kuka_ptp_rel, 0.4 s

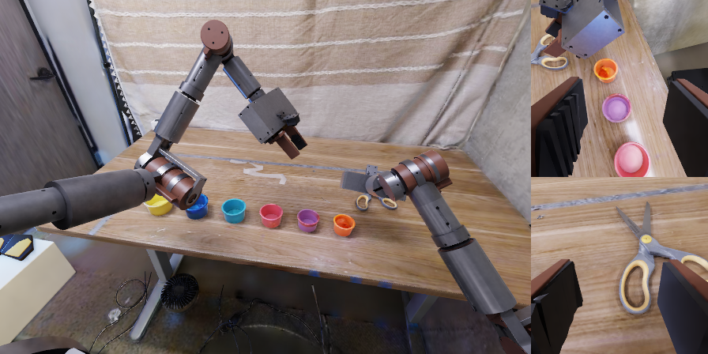R joints -37 96 62 -76 -10 81 39, 791 -43 107, 80 7 -59, 5 -100 -4, 43. L joints -158 -85 104 -74 -68 110 39, 678 142 256, -10 -70 -71, -99 13 1, 42. Torso joints 455. Base. Head 20 36. Camera 144 26 558, 76 28 -58, 34 -94 0

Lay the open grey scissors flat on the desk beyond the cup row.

END
